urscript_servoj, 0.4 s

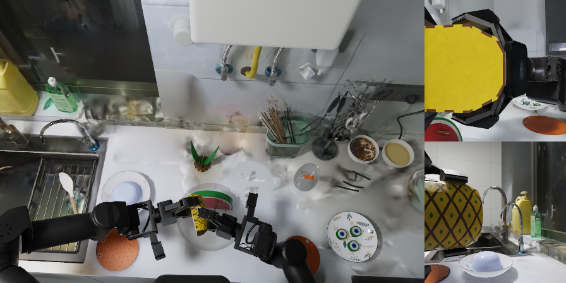R joints 3 -29 16 -115 -125 47 -12, 337 12 184, 30 96 0, 0 0 -100, 103. L joints -79 60 -115 -117 -30 -5 29, 370 8 184, 31 -95 -1, -1 0 -100, 82. Camera 52 -26 1252, 45 0 -89, 5 -100 2
servoj([0.0575, -0.5076, 0.2744, -2.0101, -2.1763, 0.8152, -0.2021]) # right
rq_move(9) # right
servoj([-1.3801, 1.0435, -2.0151, -2.0399, -0.5322, -0.0901, 0.5019]) # left
rq_move(59) # left

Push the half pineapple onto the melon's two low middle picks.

servoj([0.0546, -0.5055, 0.2775, -2.0092, -2.1782, 0.8133, -0.2060]) # right
rq_move(156) # right
rq_move(158) # left
